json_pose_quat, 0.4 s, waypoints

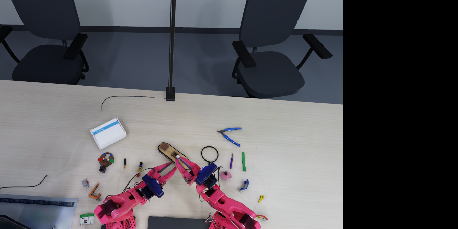R 179 -6 168, 72 70 0, 70 -72 -1, 10. L 169 14 131, 72 -69 -1, 69 72 -1, 21. Camera -105 24 878, 57 0 -82, 4 -100 3
{"right": {"position": [0.179, -0.006, 0.168], "rotation": [0.270, -0.657, -0.264, -0.652], "gripper": 0.010}, "left": {"position": [0.169, 0.014, 0.131], "rotation": [0.651, 0.263, 0.660, -0.266], "gripper": 0.021}}

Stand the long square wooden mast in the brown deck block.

{"right": {"position": [0.179, -0.006, 0.166], "rotation": [0.273, -0.657, -0.268, -0.650], "gripper": 0.000}, "left": {"position": [0.167, 0.014, 0.128], "rotation": [0.657, 0.262, 0.653, -0.271], "gripper": 0.020}}
